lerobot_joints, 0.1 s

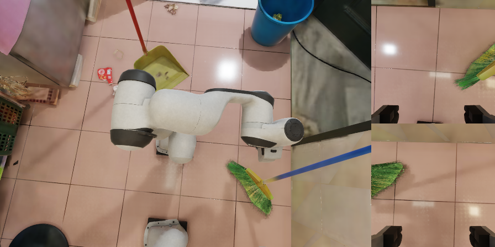R joints 1 -39 0 -159 2 121 43, 331 -242 324, 3 2 -100, 3 -100 -2, 69. L joints 1 -37 -1 -159 3 119 41, 320 258 309, -5 5 -100, 6 -100 -5, 67. Camera 26 101 1216, -2 21 -98, 100 9 0
{"right_j1.pos": 0.5, "right_j2.pos": -39.5, "right_j3.pos": 0.2, "right_j4.pos": -158.9, "right_j5.pos": 1.6, "right_j6.pos": 120.9, "right_j7.pos": 42.9, "right_grip.pos": 88, "left_j1.pos": 1.4, "left_j2.pos": -37.5, "left_j3.pos": -1.4, "left_j4.pos": -159.1, "left_j5.pos": 2.6, "left_j6.pos": 118.6, "left_j7.pos": 40.6, "left_grip.pos": 86}

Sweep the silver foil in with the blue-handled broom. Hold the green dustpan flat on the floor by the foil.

{"right_j1.pos": 2.8, "right_j2.pos": -41.0, "right_j3.pos": -1.6, "right_j4.pos": -160.0, "right_j5.pos": 4.0, "right_j6.pos": 123.3, "right_j7.pos": 39.1, "right_grip.pos": 90, "left_j1.pos": 6.3, "left_j2.pos": -38.1, "left_j3.pos": -3.8, "left_j4.pos": -159.4, "left_j5.pos": 7.2, "left_j6.pos": 115.7, "left_j7.pos": 32.6, "left_grip.pos": 89}
